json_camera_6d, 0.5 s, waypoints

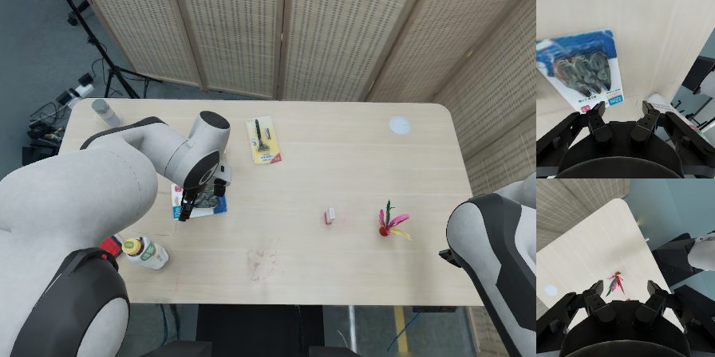R 392 124 626, -1 39 92, -51 79 -34, 85. L -243 82 851, -39 64 66, 5 73 -68, 73. Camera 882, 1 -38 -92
{"right": {"position": [0.392, 0.124, 0.626], "rotation": [0.859, 0.475, -0.189, -0.511, 0.791, -0.337], "gripper": 0.085}, "left": {"position": [-0.243, 0.082, 0.851], "rotation": [0.918, 0.231, 0.321, 0.055, 0.730, -0.681], "gripper": 0.073}}

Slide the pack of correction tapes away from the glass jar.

{"right": {"position": [0.392, 0.124, 0.625], "rotation": [0.858, 0.480, -0.184, -0.514, 0.789, -0.338], "gripper": 0.085}, "left": {"position": [-0.250, 0.098, 0.887], "rotation": [0.919, 0.230, 0.320, 0.054, 0.730, -0.681], "gripper": 0.073}}
